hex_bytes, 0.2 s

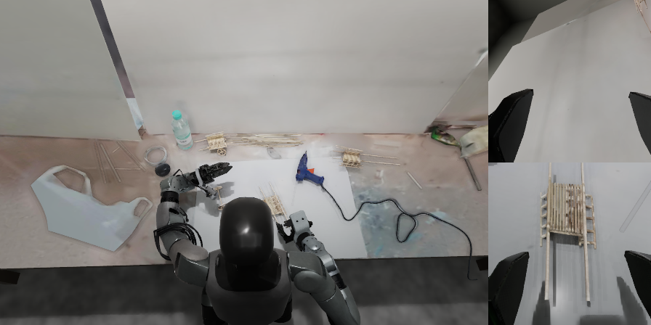R 173 1006 310, -34 58 74, 92 5 38, 73. L -38 897 467, 93 -20 31, 9 93 35, 75. Camera 1069, 2 88 47, 100 -2 0

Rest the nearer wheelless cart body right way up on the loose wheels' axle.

7FC7F28138008008001D97F07F08168427FD7F9162
